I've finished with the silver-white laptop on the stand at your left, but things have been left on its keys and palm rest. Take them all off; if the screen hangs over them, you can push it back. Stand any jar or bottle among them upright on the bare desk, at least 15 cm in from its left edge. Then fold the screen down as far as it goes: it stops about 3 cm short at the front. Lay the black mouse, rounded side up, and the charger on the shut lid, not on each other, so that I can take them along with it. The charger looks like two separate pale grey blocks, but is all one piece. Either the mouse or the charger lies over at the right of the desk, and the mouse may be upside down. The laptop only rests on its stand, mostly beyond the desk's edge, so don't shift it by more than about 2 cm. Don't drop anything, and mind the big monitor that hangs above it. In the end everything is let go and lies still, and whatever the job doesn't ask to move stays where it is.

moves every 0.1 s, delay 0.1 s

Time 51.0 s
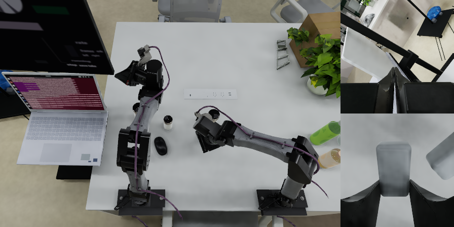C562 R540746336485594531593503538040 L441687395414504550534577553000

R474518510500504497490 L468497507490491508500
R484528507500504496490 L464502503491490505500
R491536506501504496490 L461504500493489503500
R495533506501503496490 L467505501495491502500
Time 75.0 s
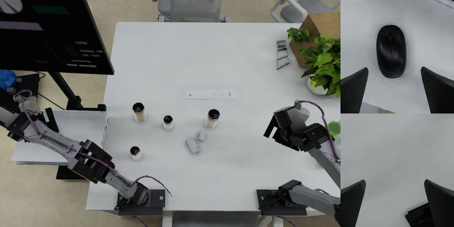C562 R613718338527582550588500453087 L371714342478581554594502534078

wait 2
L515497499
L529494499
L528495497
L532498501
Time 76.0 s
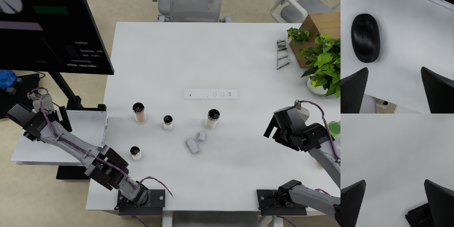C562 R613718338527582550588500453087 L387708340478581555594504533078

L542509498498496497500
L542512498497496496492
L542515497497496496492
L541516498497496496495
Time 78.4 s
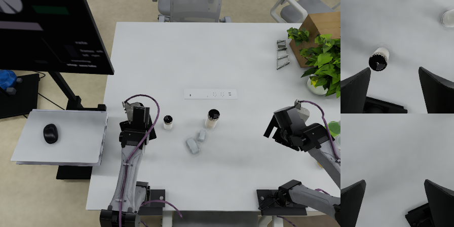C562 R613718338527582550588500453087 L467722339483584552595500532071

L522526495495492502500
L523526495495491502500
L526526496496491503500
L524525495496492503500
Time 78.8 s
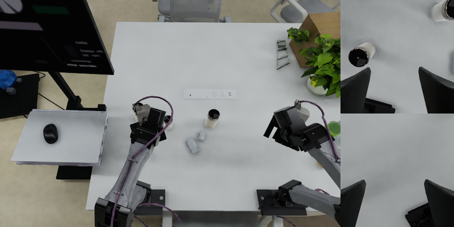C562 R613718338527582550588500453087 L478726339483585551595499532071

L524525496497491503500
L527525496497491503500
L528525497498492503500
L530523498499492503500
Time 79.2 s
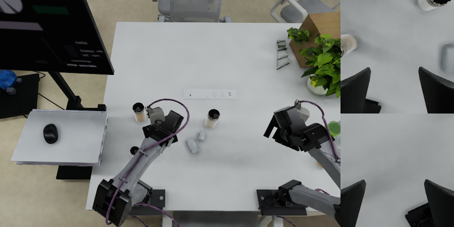C562 R613718338527582550588500453087 L488730338483586548594500533071

L532520500500492503500
L534518503501493502500
L535517503502493502500
L536517503502493502500
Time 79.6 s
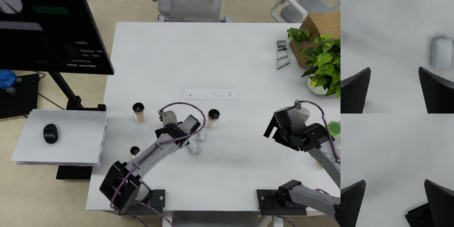C562 R613718338527582550588500453087 L500736336481587545594502535071

L536517503502493502500
L535518503502493502500
L531517503502494502500
L526516503502495502500
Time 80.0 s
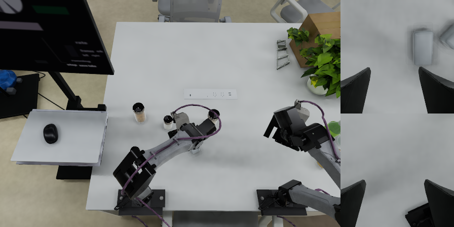C562 R613718338527582550588500453087 L514740336481588544593501537071

L521514502502495503500
L514512502502496503500
L511512503502496503500
L508512503502497504500
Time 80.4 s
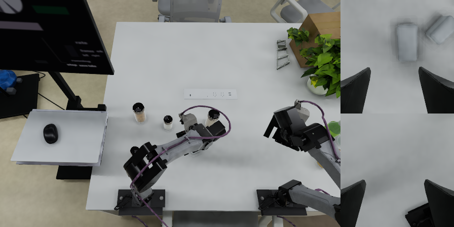C562 R613718338527582550588500453087 L523743336482588544592500539071

L508512502502498504500
L507512501501498504500
L505512502501498504500
L506512502501498504500
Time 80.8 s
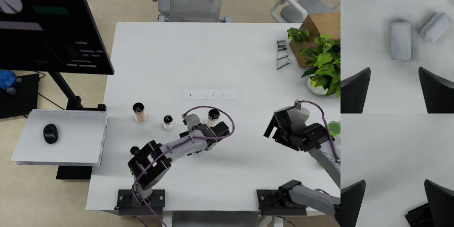C562 R613718338527582550588500453087 L527744337482588544592499540071

L505512501501498505500
L504511501501498505500
L501511501501498505500
L498510501502498504500
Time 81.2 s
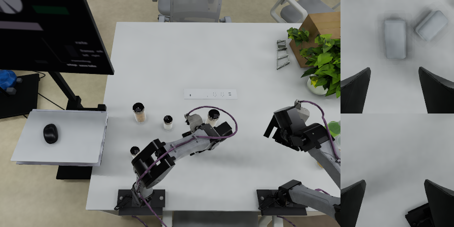C562 R613718338527582550588500453087 L529745337482588544592499540071

L497510501502499504500
L496510501501499505500
L495510500501499505500
L496509500501499504500
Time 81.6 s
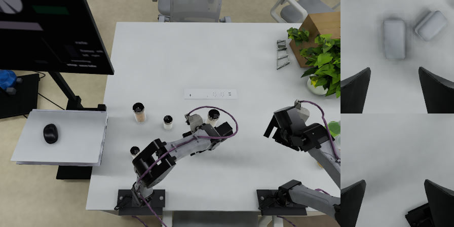C562 R613718338527582550588500453087 L530745337481588544591500541071

L497506500501499503500
L496504500
L497504500
L498503499
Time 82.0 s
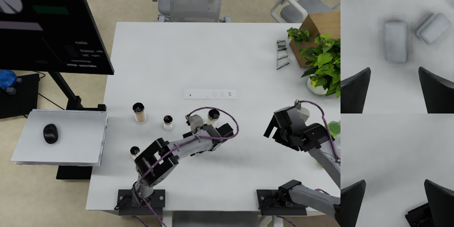C562 R613718338527582550588500453087 L529746337478587545591501542071

L498502498
L498502498
L498502498
L499502499
hold
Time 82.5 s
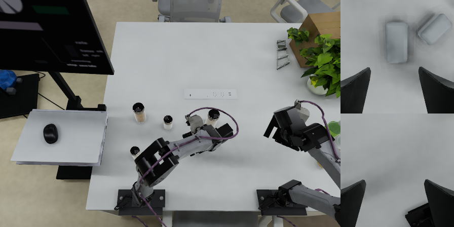C562 R613718338527582550588500453087 L529747337478587545591502542071

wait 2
L499511502
L499522504500499499500
L498529506500498499500
L496530507
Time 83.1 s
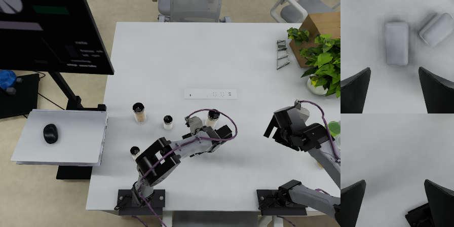C562 R613718338527582550588500453087 L529752337478587545591502542071

L496523507499498499500
L495517507
L497514506
L498514506
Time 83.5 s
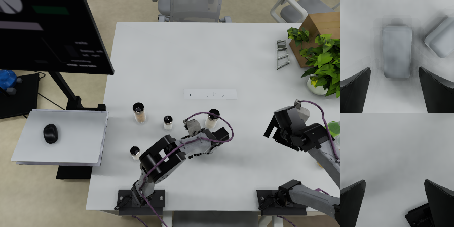C562 R613718338527582550588500453087 L528759338477587545590501543071

L497510504499500499485
L497505503499500500485
L499501503499500499491
L500500503
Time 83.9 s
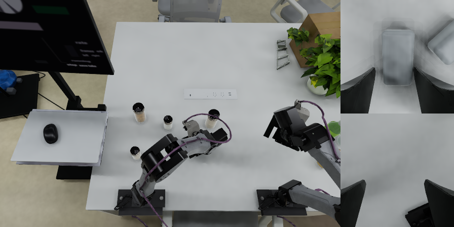C562 R613718338527582550588500453087 L528763339477587545590501544057

L500500503
L500500503
L500500502499501499460
L500500501499501499460
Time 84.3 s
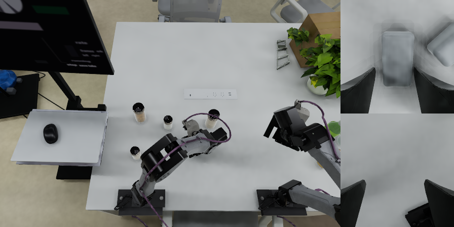C562 R613718338527582550588500453087 L527763339477587545590501544056

L500500500499501500462
L500500499499500500461
L500500499499500500461
L500490499
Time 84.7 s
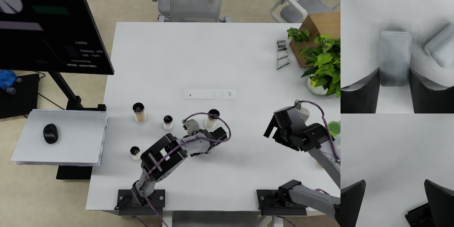C562 R613718338527582550588500453087 L528763340478587545590501544040

L500479499
L502467501
L506456504502500497490
L512452509505500494490
L514452511507500493490
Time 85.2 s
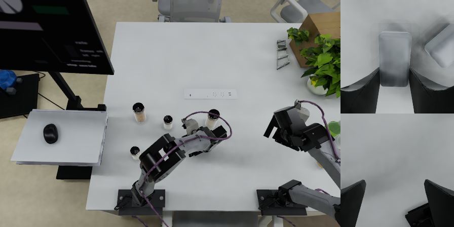C562 R613718338527582550588500453087 L525757337474588539590508543040

L512464510506500494490
L509475508506499495490
L508481508505499495490
L507482507505499496490
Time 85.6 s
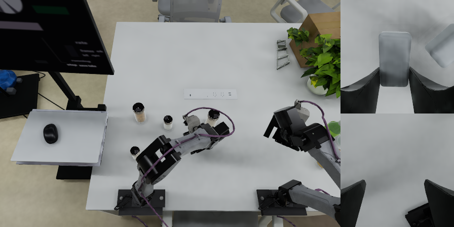C562 R613718338527582550588500453087 L526751338476588540590505543040

L507482507505499496490
L507482507505499496490
L507484507505499496490
L504489505504499497490
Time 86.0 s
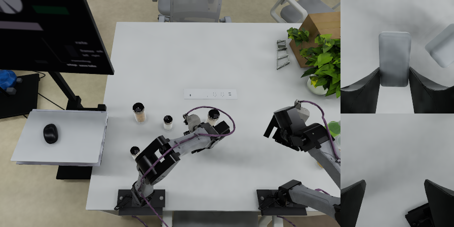C562 R613718338527582550588500453087 L527749339478588542590503543040

L501495503
L500499502
hold
hold
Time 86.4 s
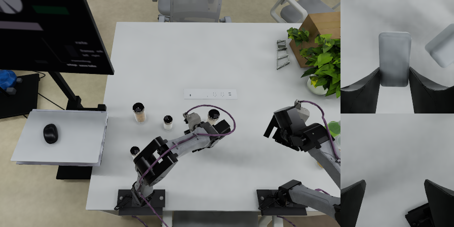C562 R613718338527582550588500453087 L528747340479588543590500543040

hold
hold
hold
L486494499500498500490
L472488499499496500490
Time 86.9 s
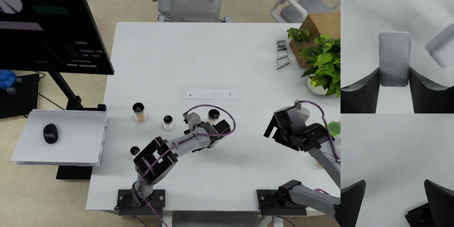C562 R613718338527582550588500453087 L528747340479587544590500544040

L473489499499496500490
L466492496497496502490
L461496493495497503490
L455495492495496504490
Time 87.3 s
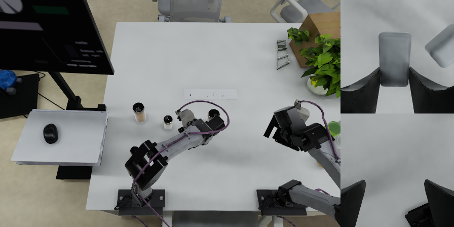C562 R613718338527582550588500453087 L522741341479587545587496549040

L455491492495496502490
L457491491495497502490
L457493491494497502490
L458494491493498502490
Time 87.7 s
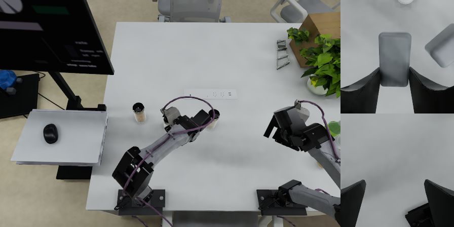C562 R613718338527582550588500453087 L506734341474587542582497557040

L458495490493498502490
L460495489492499501490
L460495489492499501490
L460496489492499501490
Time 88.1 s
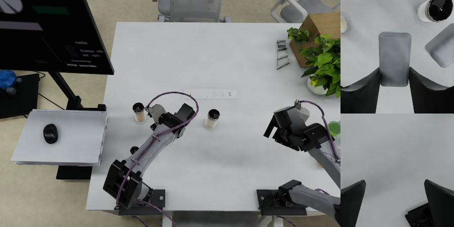C562 R613718338527582550588500453087 L492728341470587539577498563040

L462496490493499501490
L462497490493499501490
L462496491493500500490
L463496492493500500490
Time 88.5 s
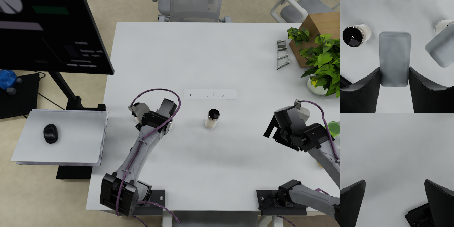C562 R613718338527582550588500453087 L480724340467588535573500569040

L464496493493501500490
L465495495494501499490
L469493496495501499490
L468492497496502499490
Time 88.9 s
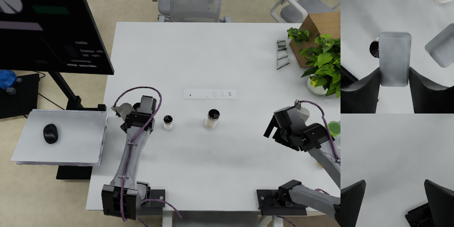C562 R613718338527582550588500453087 L464721338463588528566504575040

L467492498497502498490
L469494499497502498490
L469494501498502498490
L467495503499502498490
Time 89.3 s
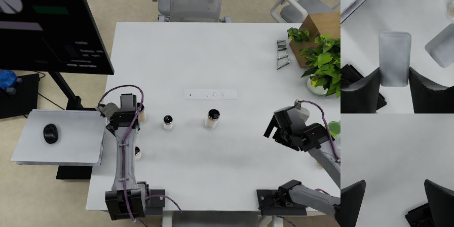C562 R613718338527582550588500453087 L451718336461589524561506579040

L466496503499501499490
L465498504498502499490
L464499505497502498490
L463500505498501498490
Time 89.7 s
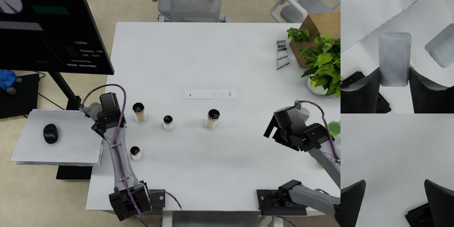C562 R613718338527582550588500453087 L438715335458588522556506583040

L463500505498501498490
L462500505499501498490
L462500507499501498490
L461503507499501498490
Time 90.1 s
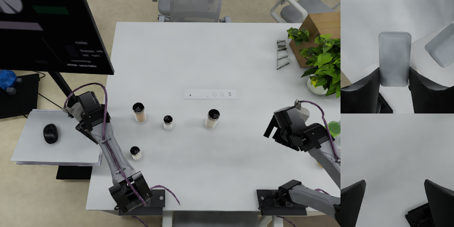C562 R613718338527582550588500453087 L425713334456588518550508586040

L460506507500501498490
L465507506500501498490
L475519506500503497490
L482530507500503497490
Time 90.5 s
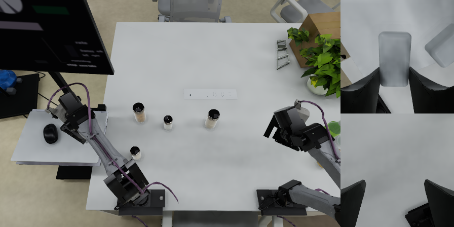C562 R613718338527582550588500453087 L410713334453587515544509589040

L492535506499504496490
L502539501497504494490
L505534501497505494490
L505527501498504494490
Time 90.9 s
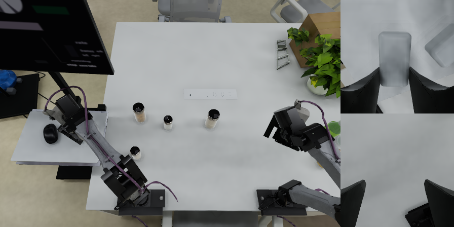C562 R613718338527582550588500453087 L406719335451586516544508589040

L505524501498504494490
L504524502499504495490
L504522501499504495524
L505519500498504494524
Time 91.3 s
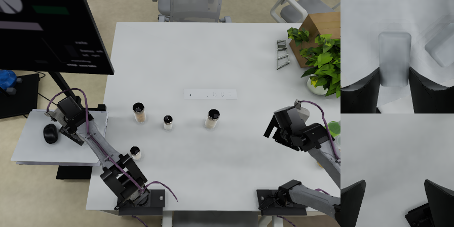C562 R613718338527582550588500453087 L406722335452586516545508589041

L505516501498503495522
L505516501499503495500
L505516501499503495500
L505516501499504495500
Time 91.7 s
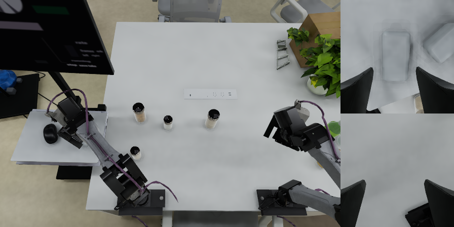C562 R613718338527582550588500453087 L406722335452586516545508589063

L505514501498503495500
L507496500498502496500
L509479498
L511460497502501502524
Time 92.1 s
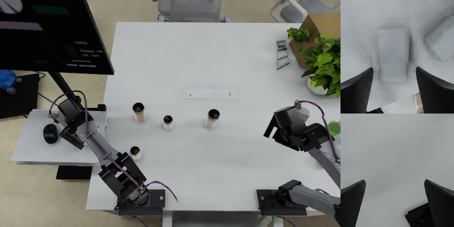C562 R613718338527582550588500453087 L408725334458589514547509588063

L510448500506501507524
L521444493508501511514
L530440488511501516500
L529445485511499518500
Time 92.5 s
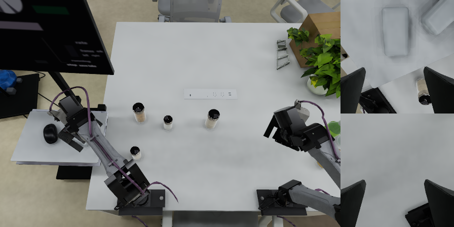C562 R613718338527582550588500453087 L414714331456588517550508586086

L525454483510497516500
L513475487505496510500
L504488492502496506500
L500496495500496503500
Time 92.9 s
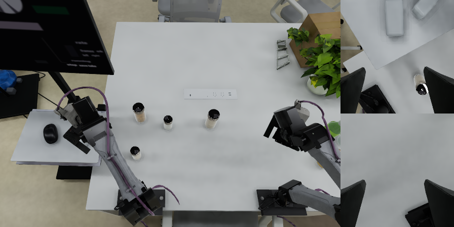C562 R613718338527582550588500453087 L422701328444579526550507586086

L500497496500497502500
L501497497500497502500
L501498497
L501498497
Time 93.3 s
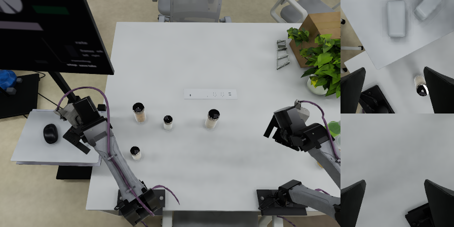C562 R613718338527582550588500453087 L422700328443578525549507587086

L500498497
L501499498
hold
hold
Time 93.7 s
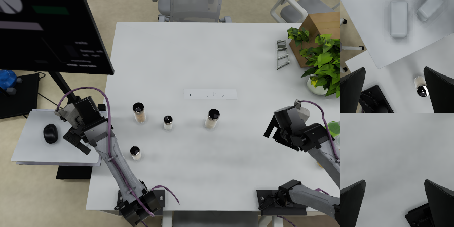C562 R613718338527582550588500453087 L422700327441577524547508588086

hold
hold
hold
hold
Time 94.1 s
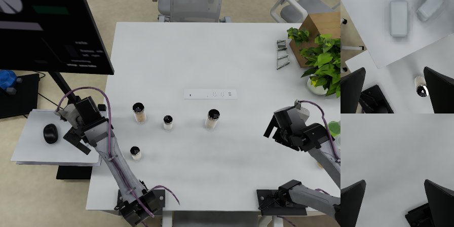C562 R613718338527582550588500453087 L422700327441577524547508588086

hold
hold
hold
hold
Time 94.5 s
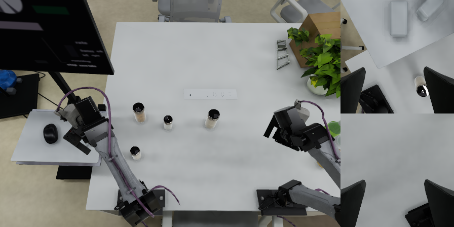C562 R613718338527582550588500453087 L422700327441577524547508588086

hold
hold
hold
hold
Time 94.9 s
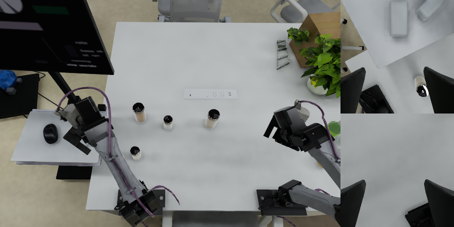C562 R613718338527582550588500453087 L422700327441577524547508588086

done
